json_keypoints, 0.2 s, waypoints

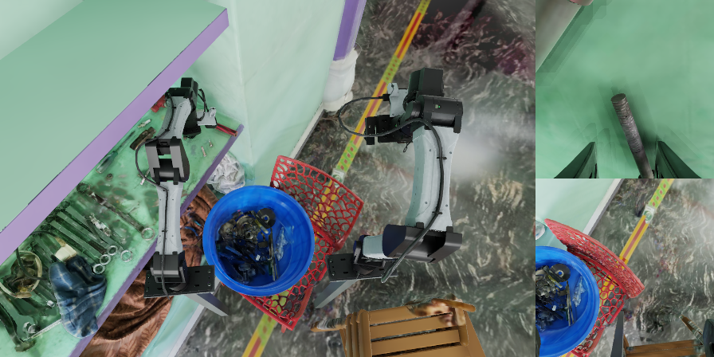R 269 -326 306, 48 0 -88, -2 -100 -2, 98. L 554 267 20, 20 18 -96, -94 -22 -24, 37. Camera -194 15 946, 49 -3 -87, -8 -100 -1
{"right": {"points": [211.7, -326.3, 410.8, 270.7, -266.9, 306.5, 268.0, -385.0, 304.7]}, "left": {"points": [529.3, 244.7, 135.0, 526.9, 260.4, 12.6, 580.8, 273.1, 26.5]}}

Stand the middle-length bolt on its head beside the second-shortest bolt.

{"right": {"points": [211.7, -326.2, 411.0, 270.8, -266.8, 306.7, 268.1, -385.0, 304.9]}, "left": {"points": [527.3, 241.5, 121.0, 524.7, 258.8, -0.1, 571.0, 268.7, 10.0]}}
